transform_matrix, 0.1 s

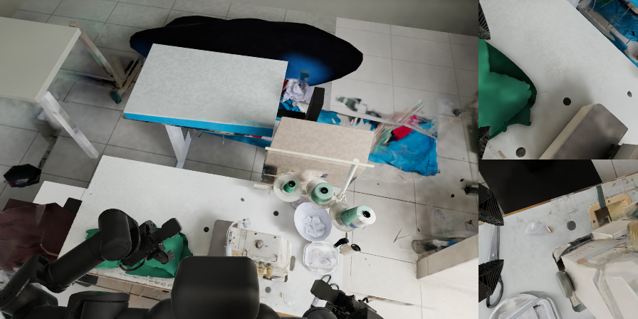R 115 -323 169, 17 28 -94, 87 -50 1, 44. L 293 232 251, 36 -6 -93, -76 -60 -25, 95. Camera 31 -49 1401, 46 2 -89, 4 -100 0
right matrix: 0.467 0.868 0.168 0.115 0.821 -0.497 0.282 -0.323 0.328 0.006 -0.945 0.169; gripper: 0.044
left matrix: 0.545 -0.755 0.364 0.293 -0.795 -0.604 -0.064 0.232 0.268 -0.255 -0.929 0.251; gripper: 0.095

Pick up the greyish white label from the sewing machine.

right matrix: 0.461 0.873 0.162 0.112 0.824 -0.488 0.288 -0.308 0.331 0.000 -0.944 0.167; gripper: 0.043
left matrix: 0.526 -0.774 0.353 0.298 -0.817 -0.575 -0.042 0.234 0.235 -0.266 -0.935 0.258
